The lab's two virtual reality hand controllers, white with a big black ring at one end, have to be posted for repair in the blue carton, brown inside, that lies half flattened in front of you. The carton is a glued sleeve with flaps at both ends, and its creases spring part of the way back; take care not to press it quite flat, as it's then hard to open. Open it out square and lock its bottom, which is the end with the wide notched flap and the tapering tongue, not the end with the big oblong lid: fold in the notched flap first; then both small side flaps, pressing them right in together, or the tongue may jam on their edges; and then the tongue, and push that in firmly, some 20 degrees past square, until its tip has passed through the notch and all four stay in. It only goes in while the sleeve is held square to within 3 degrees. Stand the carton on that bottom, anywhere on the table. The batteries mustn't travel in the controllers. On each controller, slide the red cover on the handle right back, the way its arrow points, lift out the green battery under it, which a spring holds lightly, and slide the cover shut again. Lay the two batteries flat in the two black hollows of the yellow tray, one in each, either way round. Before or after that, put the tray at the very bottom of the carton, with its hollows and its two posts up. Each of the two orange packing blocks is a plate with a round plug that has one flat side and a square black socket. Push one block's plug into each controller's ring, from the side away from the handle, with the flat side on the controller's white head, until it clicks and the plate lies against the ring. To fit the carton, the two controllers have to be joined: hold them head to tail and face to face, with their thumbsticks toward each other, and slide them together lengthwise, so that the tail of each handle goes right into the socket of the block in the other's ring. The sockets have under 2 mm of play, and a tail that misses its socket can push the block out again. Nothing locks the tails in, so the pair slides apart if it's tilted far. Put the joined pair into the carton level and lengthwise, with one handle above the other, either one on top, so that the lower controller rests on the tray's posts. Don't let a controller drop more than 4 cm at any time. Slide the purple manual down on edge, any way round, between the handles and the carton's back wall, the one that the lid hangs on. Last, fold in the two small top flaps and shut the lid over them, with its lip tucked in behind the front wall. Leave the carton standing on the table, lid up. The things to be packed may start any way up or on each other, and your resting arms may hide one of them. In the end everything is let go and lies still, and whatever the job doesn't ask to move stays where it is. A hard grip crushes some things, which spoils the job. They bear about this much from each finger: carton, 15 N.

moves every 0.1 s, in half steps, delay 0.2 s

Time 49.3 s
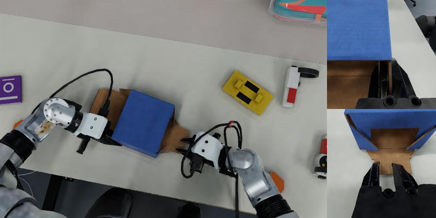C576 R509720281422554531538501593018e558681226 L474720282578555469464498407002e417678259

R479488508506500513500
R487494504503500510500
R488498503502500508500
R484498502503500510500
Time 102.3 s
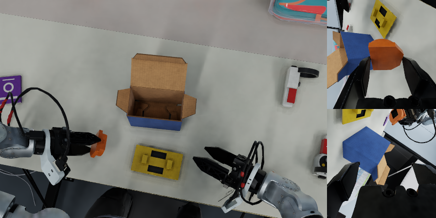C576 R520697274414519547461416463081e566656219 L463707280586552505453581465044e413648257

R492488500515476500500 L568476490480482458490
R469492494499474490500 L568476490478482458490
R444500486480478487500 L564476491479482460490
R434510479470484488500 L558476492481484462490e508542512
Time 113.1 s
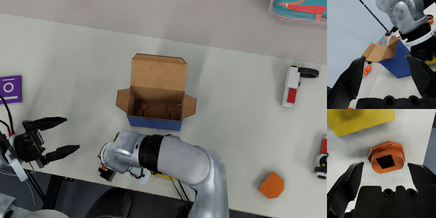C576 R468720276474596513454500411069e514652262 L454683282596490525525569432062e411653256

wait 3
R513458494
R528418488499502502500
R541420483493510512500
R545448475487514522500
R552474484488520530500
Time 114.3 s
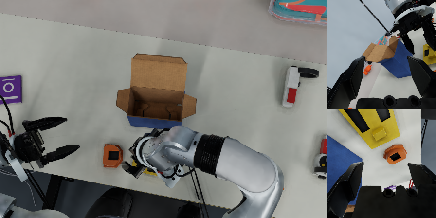C576 R485708276462591515437486423069e538647257 L454683282596490525525569432062e411653256

R541484497494524533500
R539484500494526531500
R541484499494528531500
R539484500494528531500
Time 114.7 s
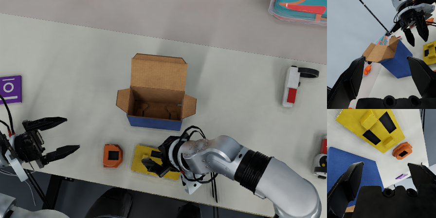C576 R497707276449584519427470438069e553650247 L454683282596490525525569432062e411653256

R539484500496528530500
R538484502496530530500
R538484502496530530500
R538484502494532531505
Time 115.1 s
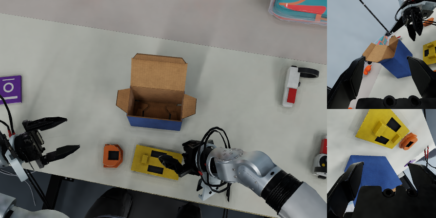C576 R507706276440575527423455456069e560651236 L454683282596490525525569432062e411653256

R538484502494532531505
R538484504493534529500
R540486503493536529500
R540488503491538529500
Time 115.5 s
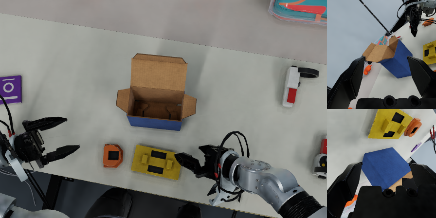C576 R517705276436566539424440476073e564650226 L454683282596490525525569432062e411653256

R542490503491538529500
R542490503491538527500
R544490502491538527500
R542490503491538527500
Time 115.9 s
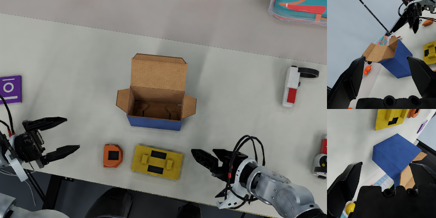C576 R524704276437559550429430494073e565649220 L454683282596490525525569432062e411653256

R544492502491540527500
R544492500490540525500
R544492500490540525500
R544494500488542526500
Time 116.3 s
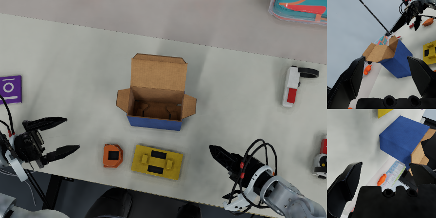C576 R532703275442554561440421513073e565648216 L454683282596490525525569432062e411653256

R546496502488542526500
R546496500488542524500
R546496500488542524500
R545496498488542524500
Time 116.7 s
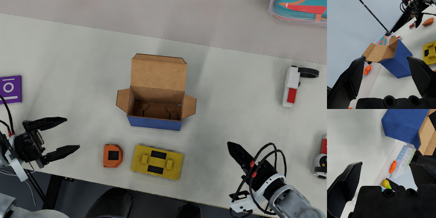C576 R540703275451551571456416531073e565646212 L454683282596490525525569432062e411653256

R545498498488542524500
R545498496487544522505
R545500496487544522505
R545500496486544523500
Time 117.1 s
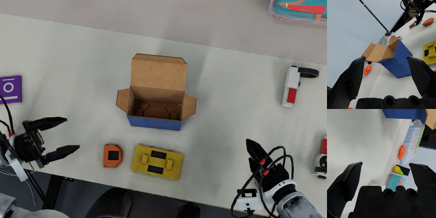C576 R549702275465551578478414546075e564644210 L454683282596490525525569432062e411653256

R540502495486542525500
R542502493486542525500
R540500493486542523500
R540502493486542523500
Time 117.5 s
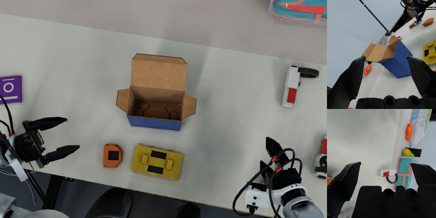C576 R556702274478554581497416555078e563643208 L454683282596490525525569432062e411653256

R540502493486542523500
R540502493487542522500
R540500493487544522500
R537500492486542523500
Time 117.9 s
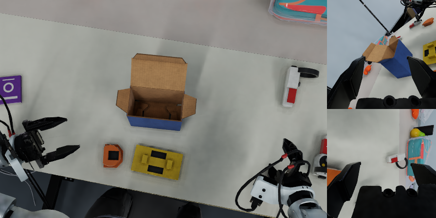C576 R563702273491559580521422559078e563642206 L454683282596490525525569432062e411653256

R537500492486542523500
R537500492486542523500
R536500494487542522500
R537500492487542522500
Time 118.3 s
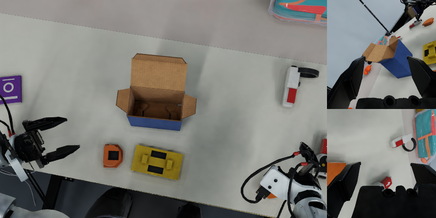C576 R569702271504566575544431558078e562641205 L454683282596490525525569432062e411653256

R535500492487542522500
R533500491487540522500
R537500492486542523500
R533502493486540523500
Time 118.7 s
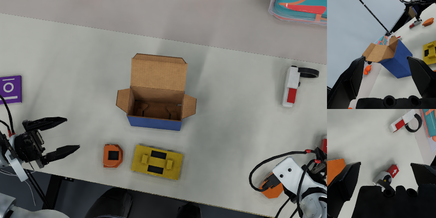C576 R575702270513573567565442550078e562640205 L454683282596490525525569432062e411653256

R533502491487540522500
R532502489487540522500
R531502491487540522500
R520500497492526517500
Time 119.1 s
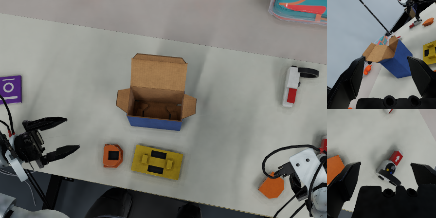C576 R581703268519581555583457535078e562641207 L454683282596490525525569432062e411653256

R517498495494524514500
R517498495494522514500
R516498498494524514500
R512498499496516509500
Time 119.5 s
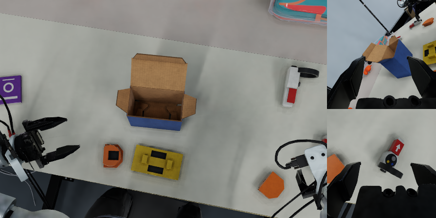C576 R585703266519586546591467523078e563642209 L454683282596490525525569432062e411653256

R510496499498516509500
R512496499497518511500
R513496501495522514500
R513496501497520513500
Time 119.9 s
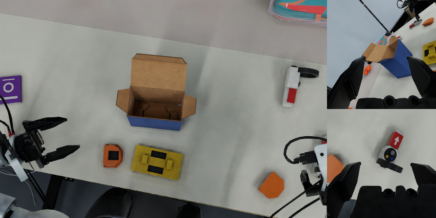C576 R587703265519589541595472516078e563642211 L454683282596490525525569432062e411653256

R507496502500512508500
R503496503503504503500
R498496507
R498496509
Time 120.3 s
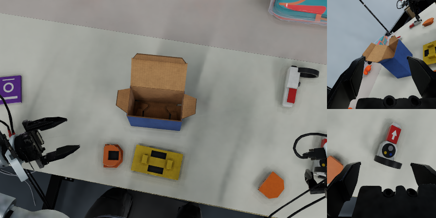C576 R589703264518591537597478507078e564643213 L454683282596490525525569432062e411653256

R498496507
R498496507
R497496505
R499498504
